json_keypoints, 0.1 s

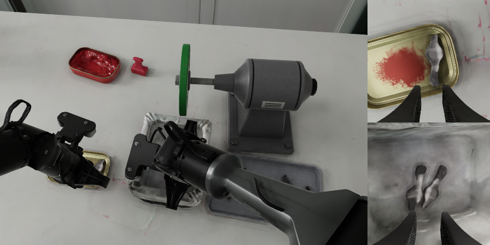R 297 -4 76, 34 2 -94, 93 -14 34, 23. L 270 202 51, 21 -8 -97, -29 -96 1, 21. Camera 1 -38 724, 53 6 -85, 10 -99 0
{"right": {"points": [255.3, -6.0, 189.0, 276.5, -0.6, 69.0, 316.6, -6.8, 83.6]}, "left": {"points": [244.5, 211.3, 167.5, 263.7, 182.5, 50.8, 275.7, 222.0, 50.3]}}

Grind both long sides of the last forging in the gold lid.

{"right": {"points": [255.5, -5.7, 188.9, 276.4, -0.5, 68.8, 316.9, -6.7, 83.5]}, "left": {"points": [248.2, 207.6, 153.2, 268.9, 178.2, 36.9, 280.0, 218.4, 36.2]}}
